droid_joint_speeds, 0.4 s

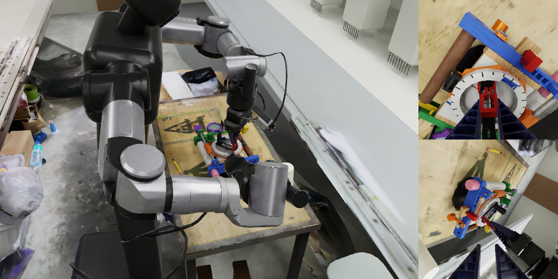R joints -9 -85 12 -93 -143 83 51, 264 -256 226, -14 82 -55, -52 41 75, 18. L joints -89 22 -65 -88 82 97 43, 309 -40 152, -2 2 -100, -62 -78 0, 18. Camera 113 -981 905, 9 78 -62, 99 -12 0

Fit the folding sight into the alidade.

[0.00, 0.00, 0.00, 0.00, 0.00, 0.00, 0.00, 0.84, -0.14, 0.05, -0.20, 0.01, 0.18, -0.20, -0.01, 1.00]
